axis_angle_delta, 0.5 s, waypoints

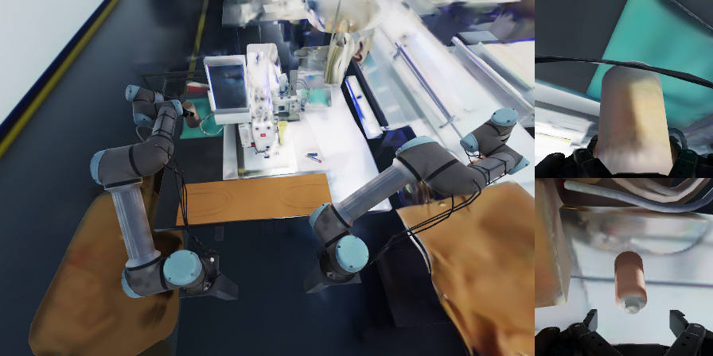R 454 -1156 148, 6 -57 -82, 99 10 0, 87. L 869 386 173, 32 -66 -68, 89 46 -3, 78. Camera -171 -9 1056, 52 -1 -85, -7 -100 -3

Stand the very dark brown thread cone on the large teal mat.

right position: 0.0 0.0 -0.1; gripper: 8.8
left position: 3.9 0.2 -3.2; rotation: 0.66 -0.09 0.74 3.6; gripper: 3.8
